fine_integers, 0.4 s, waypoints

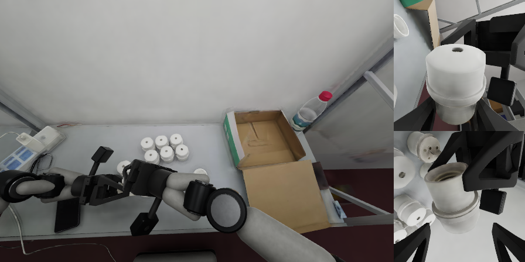R 431 40 170, 41 72 -56, -4 63 78, 66. L 394 69 135, -14 -99 1, -35 6 93, 39. Camera 299 -96 579, 53 -5 -84, -4 -100 3
43085,3991,17007,2007,24565,11902,6595,39400,6880,13488,15150,-3952,1773,3941

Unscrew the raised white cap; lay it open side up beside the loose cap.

43873,5551,15533,785,22553,12076,6669,39345,6834,13680,14954,-3541,1257,0
